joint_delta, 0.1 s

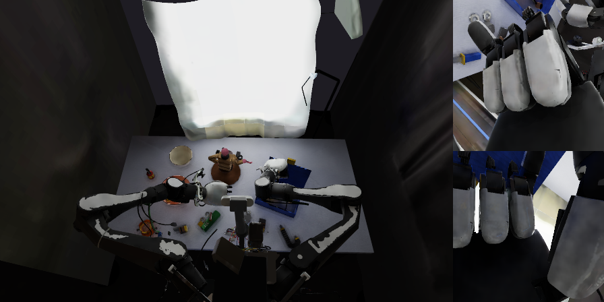R joints -17 -72 41 -74 -89 24, 386 -169 130, 7 13 -99, -91 40 -1, 33, tips 33 103 75, 35 45 80, 22 77 10, 38 76 -3, 52 74 -17. L joints 33 -40 36 87 -31 32, 309 91 143, 0 0 -100, -3 -100 0, 33, tips 32 -97 74, 33 -38 77, 21 -71 12, 36 -70 -1, 51 -70 -13. Camera -127 9 1200, 53 3 -85, 4 -100 -2

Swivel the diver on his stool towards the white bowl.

R571435553522502445508t500500500i500500500 L500500500500500500505t500501500i500500500
